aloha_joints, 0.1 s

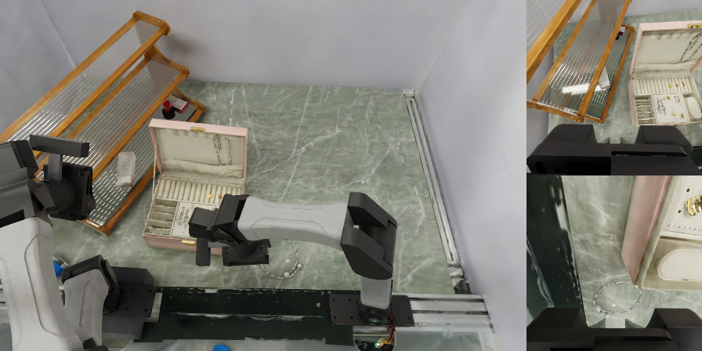R joints 74 108 83 -72 8 -17, 112 -50 79, 10 -16 -98, 99 4 10, 30. L joints 28 38 49 -68 21 28, 147 326 239, 62 -11 -77, -16 -99 1, 16. Camera -183 -2 922, 52 -3 -85, 1 -100 4
[0.495, 0.661, 0.862, -1.179, 0.372, 0.486, 0.22, 1.291, 1.880, 1.442, -1.259, 0.141, -0.301, 0.40]

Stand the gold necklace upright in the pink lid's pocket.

[0.495, 0.661, 0.862, -1.179, 0.372, 0.486, 0.22, 1.344, 1.796, 1.333, -1.264, 0.164, -0.483, 0.40]
